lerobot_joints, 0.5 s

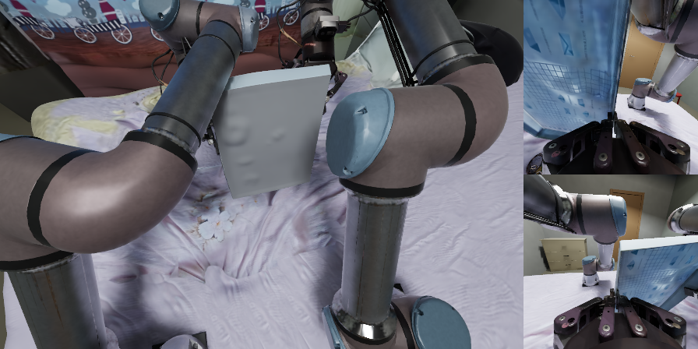R joints 84 -46 42 -18 -86 2, 491 -178 347, -91 17 -37, 18 98 0, 4. L joints 66 -47 53 -31 -118 -18, 465 77 294, -92 -9 -38, -14 98 11, 4. Camera 162 36 785, 40 -9 -91, -21 -98 0
{"right_j1.pos": 84.2, "right_j2.pos": -45.9, "right_j3.pos": 41.9, "right_j4.pos": -17.6, "right_j5.pos": -85.8, "right_j6.pos": 2.0, "right_grip.pos": 4, "left_j1.pos": 65.5, "left_j2.pos": -47.3, "left_j3.pos": 53.0, "left_j4.pos": -30.6, "left_j5.pos": -117.5, "left_j6.pos": -17.9, "left_grip.pos": 4}

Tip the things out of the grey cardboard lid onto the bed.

{"right_j1.pos": 80.6, "right_j2.pos": -66.8, "right_j3.pos": 61.9, "right_j4.pos": -33.1, "right_j5.pos": -86.5, "right_j6.pos": -1.1, "right_grip.pos": 0, "left_j1.pos": 60.4, "left_j2.pos": -63.6, "left_j3.pos": 66.8, "left_j4.pos": -47.9, "left_j5.pos": -116.5, "left_j6.pos": -27.6, "left_grip.pos": 0}
